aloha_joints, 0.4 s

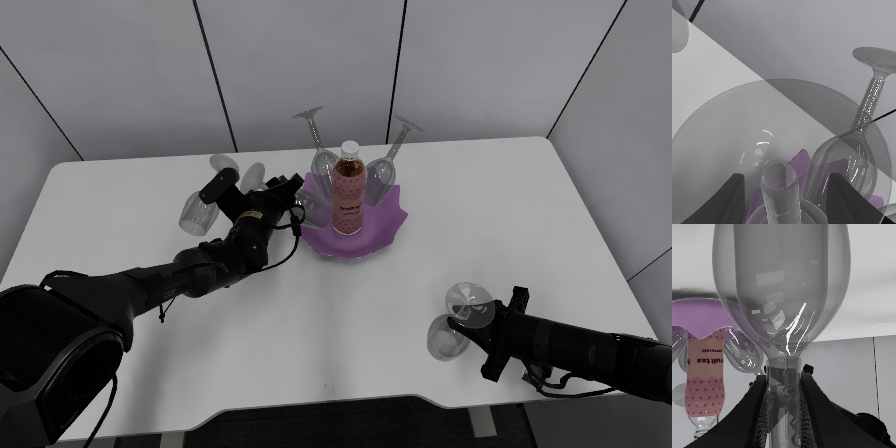R joints -17 84 -16 91 56 32, 245 -194 121, 51 71 -49, -81 59 2, 14. L joints -32 116 -69 -48 -26 -8, 506 86 133, 89 -17 -43, 17 -75 64, 42. Camera 28 8 702, 57 -4 -82, -7 -100 0
[-0.555, 2.033, -1.198, -0.833, -0.456, -0.147, 0.42, -0.289, 1.458, -0.272, 1.594, 0.970, 0.561, 0.14]

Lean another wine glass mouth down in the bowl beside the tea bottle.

[-0.568, 2.013, -1.170, -0.841, -0.469, -0.147, 0.50, -0.278, 1.422, -0.289, 1.564, 0.960, 0.624, 0.00]
